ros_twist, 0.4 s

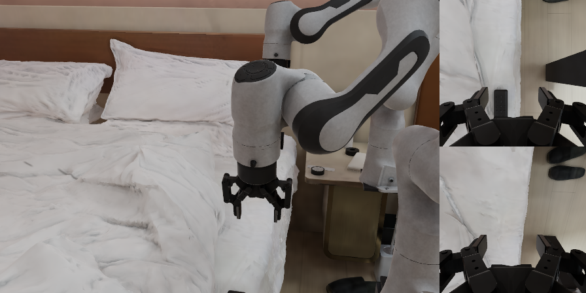R 375 -220 329, 1 18 -98, -100 -5 -2, 66. L 341 392 270, 0 -27 -96, -100 -1 0, 68. Camera 238 1247 734, 20 -92 -34, -98 -21 0

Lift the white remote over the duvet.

right_twist: {linear: {x: 0.007, y: -0.249, z: -0.038}, angular: {x: 0.08, y: 0.02, z: -0.33}}
right_gripper: {position: 0.066}
left_twist: {linear: {x: 0.000, y: 0.000, z: 0.000}, angular: {x: 0.00, y: 0.00, z: 0.00}}
left_gripper: {position: 0.068}
